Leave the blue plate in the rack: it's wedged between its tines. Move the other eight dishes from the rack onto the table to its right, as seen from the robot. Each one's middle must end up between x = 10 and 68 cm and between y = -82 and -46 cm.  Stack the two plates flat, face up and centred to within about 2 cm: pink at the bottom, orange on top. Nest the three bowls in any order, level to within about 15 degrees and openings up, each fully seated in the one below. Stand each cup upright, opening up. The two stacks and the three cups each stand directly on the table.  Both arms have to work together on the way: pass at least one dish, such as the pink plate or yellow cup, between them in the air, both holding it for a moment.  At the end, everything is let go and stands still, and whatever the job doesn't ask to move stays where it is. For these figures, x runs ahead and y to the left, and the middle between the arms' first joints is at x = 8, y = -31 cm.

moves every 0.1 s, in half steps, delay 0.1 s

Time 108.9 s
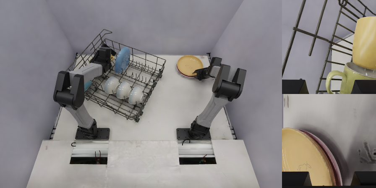C561 R600708409497579561520560422019 L417674408443539572560580504021

R494480472 L479508536507500497500
R493466459 L487500530509502498500
R495454452 L496488526511502498500
R496460458 L503478523511502496500
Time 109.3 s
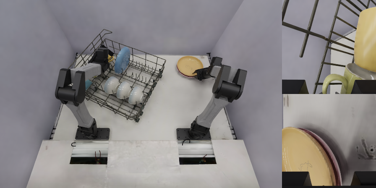C561 R600705407497580560519559422019 L412678410442541570560580503021

R496464464 L506478520511502498500
R493474470495498503500 L506480518511502498500
R491478469493498503500 L504478517511500498500
R492476473 L505480515511500498500
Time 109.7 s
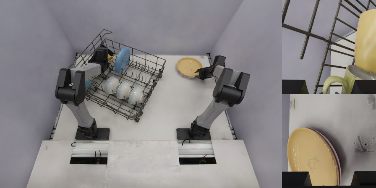C561 R600700403498580560519559422019 L412678411442541571560580503021

R492470480 L505480515511500498500
R495468485 L505480515511500498500
R497472487 L505480515511500498500
R498470491 L505480515511500498500
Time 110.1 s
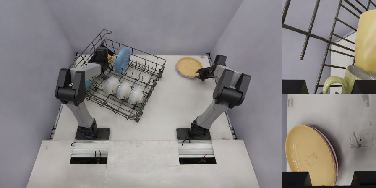C561 R600698401498581558519557420019 L412678411442540571560580503021

R497468493 L505480515509500498500
R497470495 L503480513509500498500
R499474496 L503482513509500498500
R497478493 L504484511507500497500
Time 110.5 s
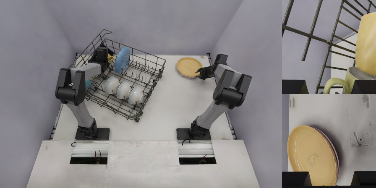C561 R600696401498581558519557420019 L412677412443540572560580504021

R497482493 L504484511507500497500
R496482493 L504484511507500497500
R495482495 L502486509506500499500
R497482495 L502486509506500499500
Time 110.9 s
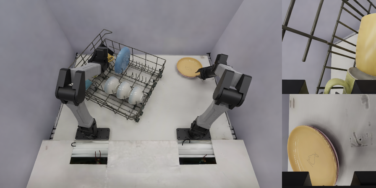C561 R600696401498582558519557420019 L413677412443539572560580504021

R497482495 L502488509506500499500
R497482495 L503488507
R497482495 L503488507
R495482495 L503488507
R495484497 L503488507
R497490497 L503488507
R497496497 L503490507
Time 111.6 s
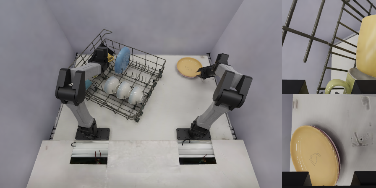C561 R600694401498581559520558421019 L413677412443539572560580505021

R495498497 L503488507
R497498497 L503490507
R496498499 L501490504
R496498499 L501490504
R496498499 L501492504
R496498499 L501492504
R496498499 L501492504
R496498499 L501492504
L501492504
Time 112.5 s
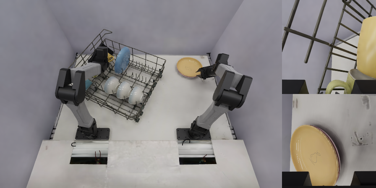C561 R600694400498581559520558421019 L413676412443539572561579506021

L501492504
L501494502
L501496502
hold
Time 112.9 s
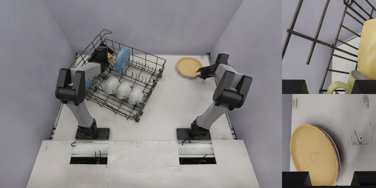C561 R600694400497581559519558421019 L413676413443538573561579506021

hold
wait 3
L500498500500500500479
L498500500500500500479
L500498500500500500490
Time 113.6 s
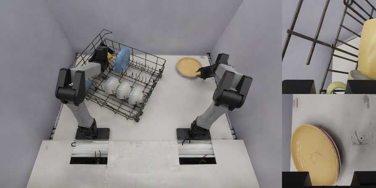C561 R600694400497581559520558421019 L413676413443538573560580506010

L500498500502498499490
L502498500502498499490
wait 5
L499498498
L499490496
